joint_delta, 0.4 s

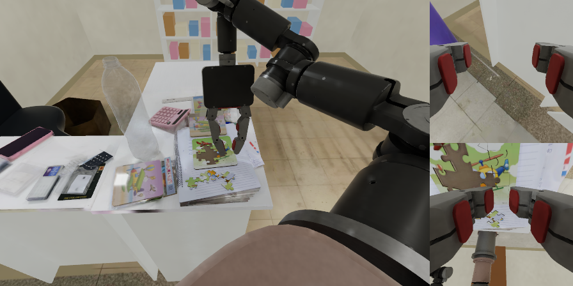R joints -8 79 -128 36 62 -123 -123, 362 -397 44, -31 23 -92, -60 -80 1, 31. L joints -87 -91 110 -93 22 46 -29, 608 413 -226, 74 0 -68, -1 -100 -2, 105. Torso joints 147. Base. Head -44 45. Camera 59 -54 532, 52 -48 -70, -68 -73 0

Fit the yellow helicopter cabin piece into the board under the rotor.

R500500500500500500500508 L500500500500500500500501 B500500500
